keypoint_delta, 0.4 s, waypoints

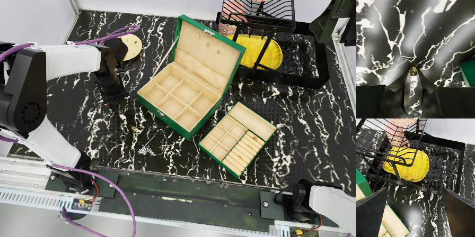R 338 338 420, -10 34 93, 100 3 9, 84. L -200 665 399, -7 99 13, 92 2 39, 10. Camera 679, 0 88 48, 100 0 0

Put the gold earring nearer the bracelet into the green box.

R500500500 L553412511453497503475493505
